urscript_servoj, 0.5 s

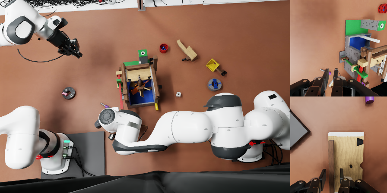R joints 105 48 -24 -87 22 129 22, 53 170 45, 0 -2 -100, 78 -63 1, 31. L joints -91 -45 75 -134 12 118 -27, 428 351 272, -20 -50 -84, 6 -86 50, 15. Camera -165 28 1171, 35 -1 -94, -6 -100 -1
servoj([1.8371, 0.8326, -0.4257, -1.5194, 0.3910, 2.2497, 0.3913]) # right
rq_move(166) # right
servoj([-1.5863, -0.7811, 1.3167, -2.3458, 0.2096, 2.0615, -0.4691]) # left
rq_move(212) # left

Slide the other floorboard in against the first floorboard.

servoj([1.8226, 0.8716, -0.4089, -1.5005, 0.4068, 2.2877, 0.3841]) # right
rq_move(168) # right
rq_move(211) # left
